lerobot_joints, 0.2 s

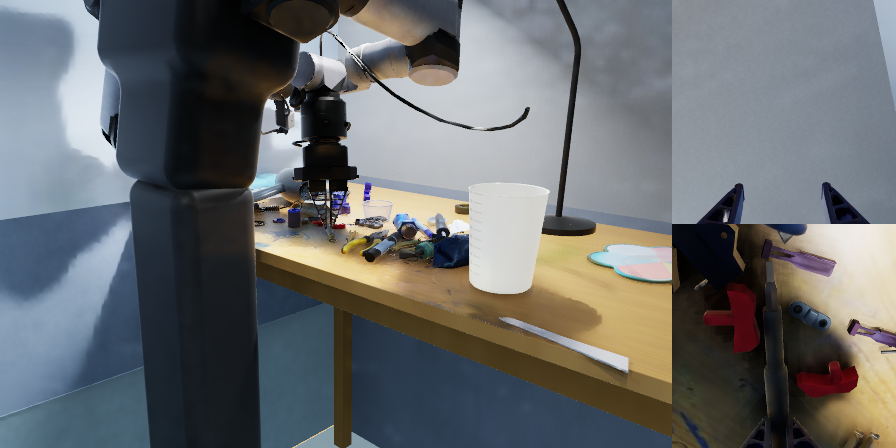R joints -82 -26 82 -105 -78 89 -44, 221 -34 16, -8 -11 -99, 79 -61 0, 10. L joints -3 12 -8 -139 -23 53 -102, 479 252 269, 97 18 -14, -13 95 28, 42. Camera -521 -820 277, 68 70 -24, 72 -70 0
{"right_j1.pos": -81.5, "right_j2.pos": -25.8, "right_j3.pos": 82.4, "right_j4.pos": -104.9, "right_j5.pos": -77.8, "right_j6.pos": 88.6, "right_j7.pos": -43.8, "right_grip.pos": 9, "left_j1.pos": -3.2, "left_j2.pos": 12.3, "left_j3.pos": -8.0, "left_j4.pos": -139.1, "left_j5.pos": -23.3, "left_j6.pos": 53.1, "left_j7.pos": -102.2, "left_grip.pos": 40}

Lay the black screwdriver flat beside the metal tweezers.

{"right_j1.pos": -81.2, "right_j2.pos": -26.2, "right_j3.pos": 82.4, "right_j4.pos": -105.0, "right_j5.pos": -77.9, "right_j6.pos": 88.2, "right_j7.pos": -44.3, "right_grip.pos": 0, "left_j1.pos": -3.2, "left_j2.pos": 12.3, "left_j3.pos": -8.0, "left_j4.pos": -139.1, "left_j5.pos": -23.3, "left_j6.pos": 53.1, "left_j7.pos": -102.2, "left_grip.pos": 41}
